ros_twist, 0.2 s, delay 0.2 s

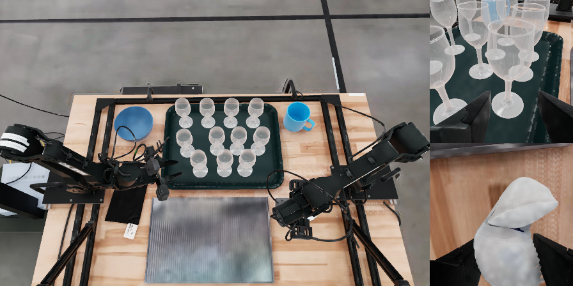R -109 -247 74, 0 0 -100, 100 -10 0, 38. L 39 142 112, 35 -87 -35, -93 -37 0, 39. Camera -302 4 1047, 42 1 -91, -1 -100 -1

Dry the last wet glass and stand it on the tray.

right_twist: {linear: {x: 0.000, y: -0.004, z: -0.037}, angular: {x: 0.00, y: 0.00, z: 0.00}}
right_gripper: {position: 0.035}
left_twist: {linear: {x: 0.000, y: 0.000, z: 0.000}, angular: {x: 0.00, y: 0.00, z: 0.00}}
left_gripper: {position: 0.040}
